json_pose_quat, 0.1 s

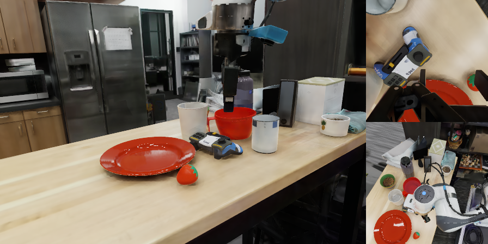R 427 211 159, 7 -2 -100, -72 69 -6, 68. Camera 22 621 288, 79 -54 -28, -58 -82 -5
{"arm": {"position": [0.427, 0.211, 0.159], "rotation": [0.029, -0.394, 0.918, -0.021], "gripper": 0.068}}

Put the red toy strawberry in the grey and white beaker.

{"arm": {"position": [0.428, 0.290, 0.135], "rotation": [0.073, -0.412, 0.906, -0.067], "gripper": 0.076}}
